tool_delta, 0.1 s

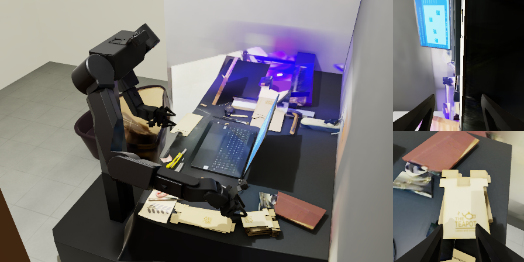R 169 983 926, 75 66 7, 9 0 -100, 39. L -121 1057 1651, 91 0 -41, 0 100 0, 57. Camera 1063, 0 56 83, 100 0 0

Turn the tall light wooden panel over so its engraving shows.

R493507496499499502501 L501503499499500501501
